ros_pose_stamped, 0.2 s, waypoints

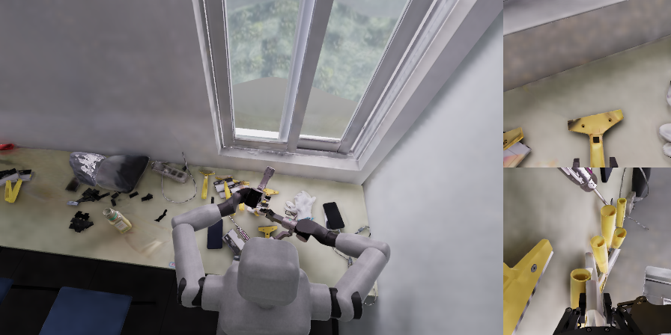R 446 16 50, 48 79 -37, 16 34 93, 22. L 536 15 66, 50 -21 -84, -39 -92 0, 39. Camera -99 48 1328, 54 3 -84, 8 -100 1
right_pose: {position: {x: 0.4457, y: 0.0156, z: 0.0504}, orientation: {x: 0.209, y: 0.801, z: 0.537, w: 0.161}}
right_gripper: {position: 0.0218}
left_pose: {position: {x: 0.5360, y: 0.0152, z: 0.0656}, orientation: {x: 0.940, y: -0.189, z: 0.277, w: 0.057}}
left_gripper: {position: 0.0388}

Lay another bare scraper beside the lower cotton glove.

right_pose: {position: {x: 0.4457, y: 0.0155, z: 0.0504}, orientation: {x: 0.209, y: 0.801, z: 0.537, w: 0.160}}
right_gripper: {position: 0.0190}
left_pose: {position: {x: 0.5415, y: 0.0095, z: 0.0498}, orientation: {x: 0.940, y: -0.191, z: 0.277, w: 0.056}}
left_gripper: {position: 0.0397}
